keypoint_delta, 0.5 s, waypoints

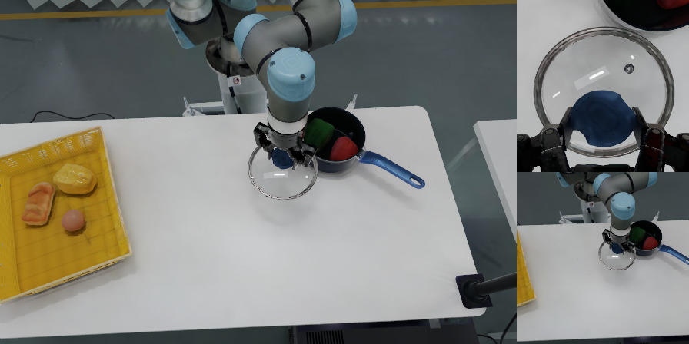R 47 741 400, 0 100 0, 88 0 -47, 62. Camera 895, -1 90 44, 100 1 0

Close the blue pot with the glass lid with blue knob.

R612489595535501481465501519
